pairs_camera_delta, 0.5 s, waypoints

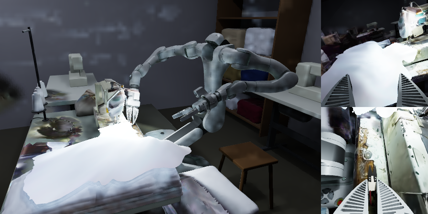R -205 107 1682, -6 98 -19, -93 -13 -36, 19. L 95 60 1301, -87 45 -20, -25 -7 96, 119. Camera 705, 0 -94 -34

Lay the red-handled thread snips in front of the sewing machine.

R: position x=+0 y=+3 z=-1 rotation rx=+0.0 ry=+0.0 rz=+0.0 grip=+14
